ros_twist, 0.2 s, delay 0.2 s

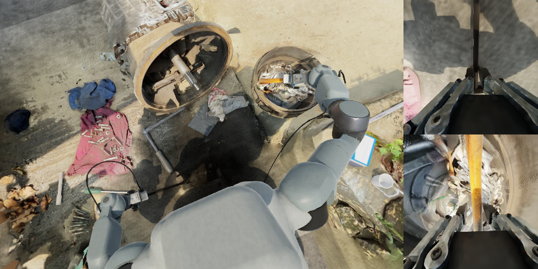R 460 -634 77, 39 3 -92, 87 -33 36, 37. L 183 312 22, -1 -17 -99, -100 6 0, 11. Camera 133 -4 1343, 18 -7 -98, -38 -92 0

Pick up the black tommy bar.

right_twist: {linear: {x: -0.001, y: 0.001, z: -0.002}, angular: {x: -0.01, y: 0.00, z: 0.00}}
right_gripper: {position: 0.043}
left_twist: {linear: {x: 0.000, y: 0.000, z: 0.000}, angular: {x: 0.00, y: 0.00, z: 0.00}}
left_gripper: {position: 0.000}
